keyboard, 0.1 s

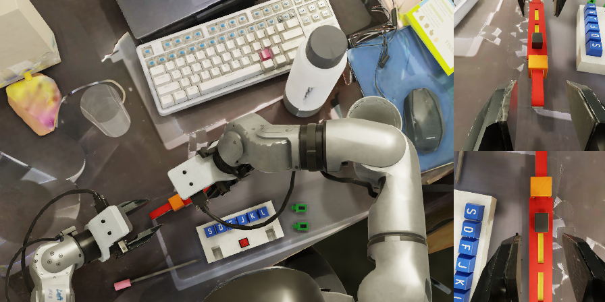R -39 920 134, -39 89 -24, -51 1 86, 33. L -127 935 84, 77 44 46, 51 -1 -86, 40. Camera 984, 0 98 20, 100 0 0

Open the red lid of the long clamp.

L> x1
